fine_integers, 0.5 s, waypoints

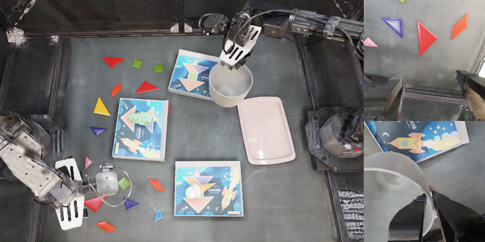R 202 -156 144, -2 -2 -100, 78 -62 0, 4. L -171 276 134, 0 2 -100, -98 -21 -1, 62. Camera -279 25 918, 37 -1 -93, -3 -100 0
20225,-15579,14374,28163,13585,-418,352,-17124,27589,13416,-24266,19705,109,6180

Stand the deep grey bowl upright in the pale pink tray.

7771,-26411,14742,28218,13690,-285,0,-17125,27590,13414,-24266,19704,109,6180
